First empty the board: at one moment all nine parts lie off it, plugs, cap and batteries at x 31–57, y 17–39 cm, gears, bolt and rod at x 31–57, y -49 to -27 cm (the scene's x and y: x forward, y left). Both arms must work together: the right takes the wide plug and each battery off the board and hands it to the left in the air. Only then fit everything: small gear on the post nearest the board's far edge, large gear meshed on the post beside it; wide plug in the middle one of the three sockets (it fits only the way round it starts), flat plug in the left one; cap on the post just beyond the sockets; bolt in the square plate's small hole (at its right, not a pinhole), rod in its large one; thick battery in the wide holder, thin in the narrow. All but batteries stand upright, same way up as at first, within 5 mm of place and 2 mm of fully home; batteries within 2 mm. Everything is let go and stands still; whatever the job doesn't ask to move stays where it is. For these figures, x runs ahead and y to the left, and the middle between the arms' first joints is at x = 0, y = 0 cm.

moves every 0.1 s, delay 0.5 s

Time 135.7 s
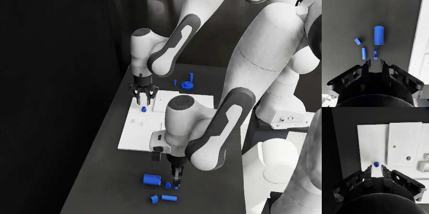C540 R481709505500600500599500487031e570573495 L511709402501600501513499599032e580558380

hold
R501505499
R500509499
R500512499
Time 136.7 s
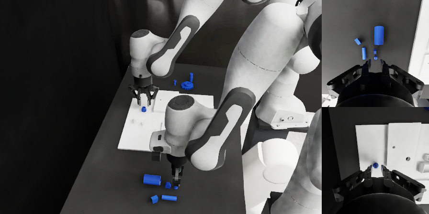C540 R482711505503600500599497487031e569574494 L511709402501600501513499599032e580558380

R495508498
R495505498
R494502498
R495501498
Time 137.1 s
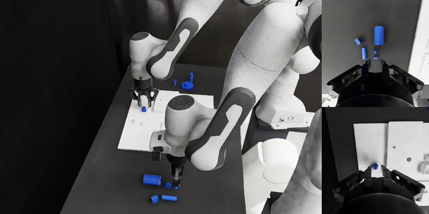C540 R482713505503600501599497487031e568575494 L511709402501600501513499599032e580558380

R496502498
R498502498
R500502499
hold
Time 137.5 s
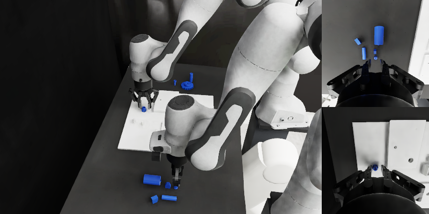C540 R482715505503600501599497487031e567576494 L511709402501600501513499599032e580558380

hold
hold
hold
hold
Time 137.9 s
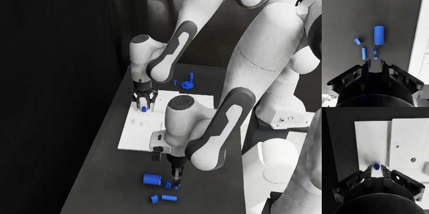C540 R480715505501600501599499488031e566576494 L511709402501600501513499599032e580558380

hold
hold
hold
R500499500500500500469
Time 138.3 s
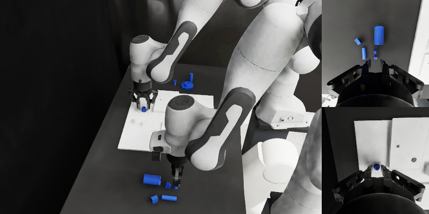C540 R480715505501600501599499487031e566576494 L511709402501600501513499599032e580558380

R500499500500500500469
R501499500500500500472
R501499500500500500481
R501499500500500500486
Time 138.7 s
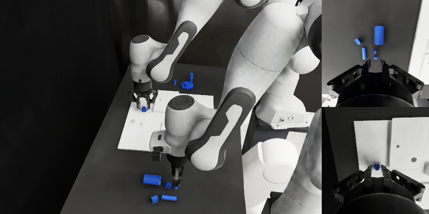C540 R480715505501600500599499487031e566576494 L511709402501600501513499599032e580558380

R501499500500500500486
R501499500500500500486
hold
hold
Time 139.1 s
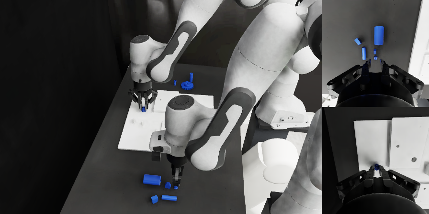C540 R480715505501600500599499487014e567576494 L511709402501600501513499599032e580558380

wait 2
R501487500
R501474500
R505455506
R512440513
R522449525
R531464535
R537482542502498498490
R533495534502498497490
R532500534502497497490
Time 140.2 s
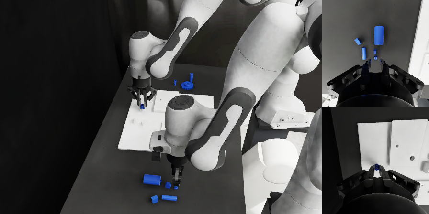C540 R479705506499600499599501486014e572572495 L511709402501600501513499599032e580558380

R530501534502497498490
R531500538502497499490
R525498532502497499490
R526497534502497500490
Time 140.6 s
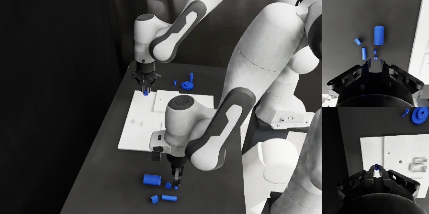C540 R486698515499600499599501484014e579567498 L511709402501600501513499599032e580558380

R526497535502497500490
R529498538502497500490
R524498531502497500490
R525498532502498500490
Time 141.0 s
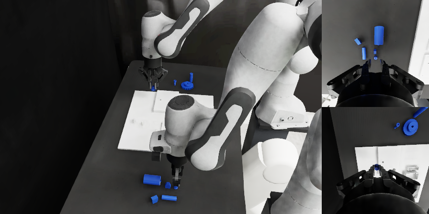C540 R493699525501600499599499485014e582565500 L511709402501600501513499599032e580558380

R526498534502497500490
R528498538502497500490
R524498531502497500490
R525498532502498499490
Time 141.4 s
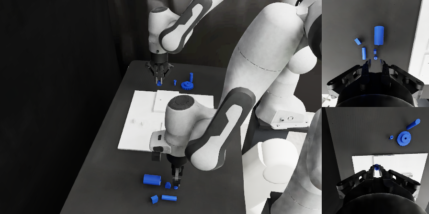C540 R500698535501600499599499485014e585563503 L511709402501600501513499599032e580558380

R525498533502498499490
R528498537502497499490
R523498531502497500490
R524504532502497500490
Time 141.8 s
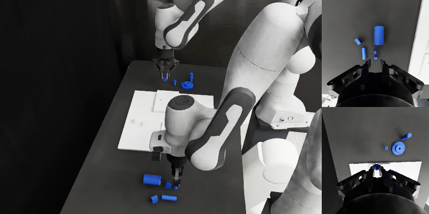C540 R507698545501600499599499485014e587562505 L511709402501600501513499599032e580558380

R524509532502497500490
R524513531502497499490
R520521526
R514527520
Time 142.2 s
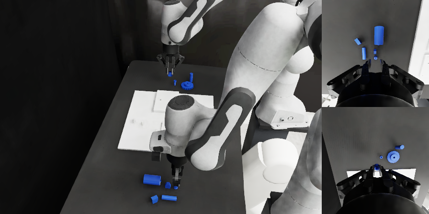C540 R514698554501600499599499485014e589562508 L511709402501600501513499599032e580558380

R508530514
R504528510
R501526506
R499522504
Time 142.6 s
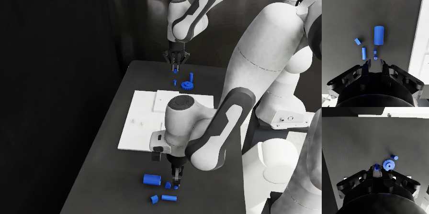C540 R520700563501600500599500486014e590562510 L511709402501600501513499599032e580558380

R497518503
R497516503
R496515504
R496514504
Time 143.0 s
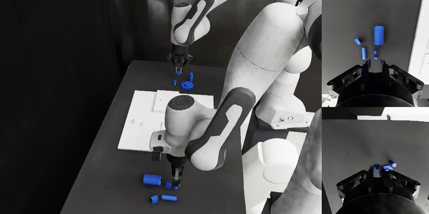C540 R523707566501600501599499486014e586564512 L511709402501600501513499599032e580558380

R496515504
R496512504
R496509504
R495507505
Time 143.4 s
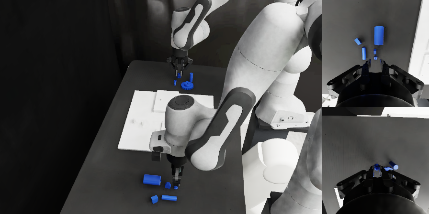C540 R524711565501600501599499486014e583566513 L511709402501600501513499599032e580558380

R495505505
R495505505
R495505504
R495505504
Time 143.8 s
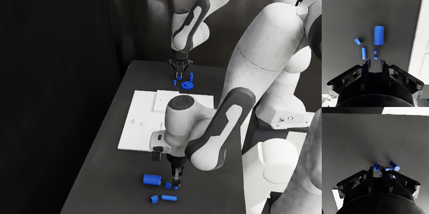C540 R524714565501600501599499486014e582567514 L511709402501600501513499599032e580558380

R496504503
R497503502
hold
hold
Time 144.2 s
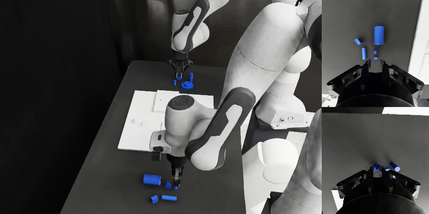C540 R524714566501600501599499487014e581567514 L511709402501600501513499599032e580558380

hold
R501498499
R501498499
R501498499
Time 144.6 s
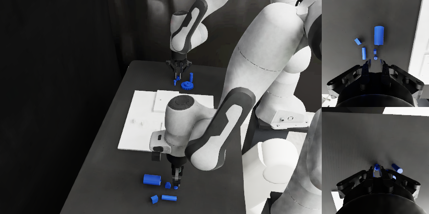C540 R523715567502600501599499487014e580568515 L511709402501600501513499599032e580558380

R501498499
R501498499
R501498499
R501498499
R501499499
R501500499
R501502499
R501503499
R501504499
R501505499
R502505499500500500521
R502505500500500500521
R502505500500500500521
R502505500500500500513
R502505499
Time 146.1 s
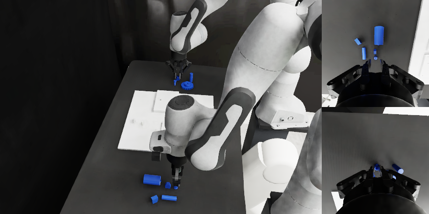C540 R522715567501600501599499487014e579569515 L511709402501600501513499599032e580558380

R502505499
R501504499
R501503500
hold
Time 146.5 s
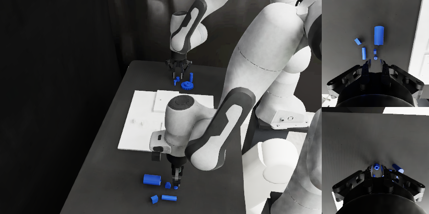C540 R522716567501600501599499487035e579569515 L511709402501600501513499599032e580558380

hold
hold
hold
R499491500
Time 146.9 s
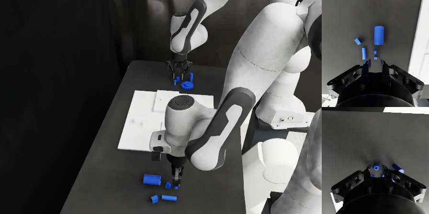C540 R523717566501600501599499487035e579569515 L511709402501600501513499599032e580558380

R499482500
R499472500
R500463499
R501450496499500499493
R502441491499500498493
R499458483500500498495
R498477477
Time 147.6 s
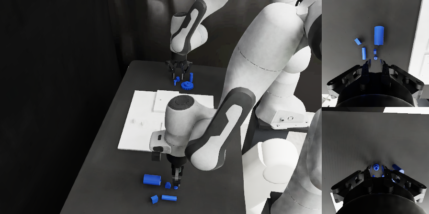C540 R522714567500600501599500487035e581567514 L511709402501600501513499599032e580558380

R499497474500501497500
R502508476500501496500
R503509482500501496500
R501509489501501497500
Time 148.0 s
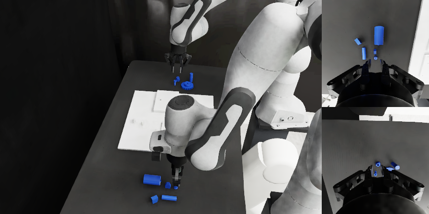C540 R520703567499600501599501488028e586564512 L511709402501600501513499599032e580558380

R500509494
R500509495
R499510495
R499510494
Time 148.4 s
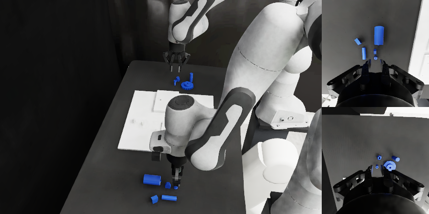C540 R519702560499600499599501488028e589562510 L511709402501600501513499599032e580558380

R498510494
R498508495
R498505496
R499503497
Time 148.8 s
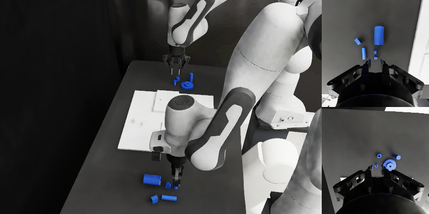C540 R519705558500600500599500489028e587563510 L511709402501600501513499599032e580558380

R499501497
R498500497
R499500497
hold
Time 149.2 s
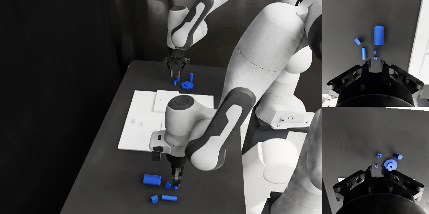C540 R519707558501600500599499489028e586564510 L511709402501600501513499599032e580558380

hold
R502500502
R502500503
R501501502
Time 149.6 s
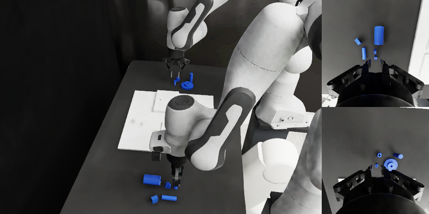C540 R518707557501600500599499488028e585564510 L511709402501600501513499599032e580558380

hold
hold
hold
hold
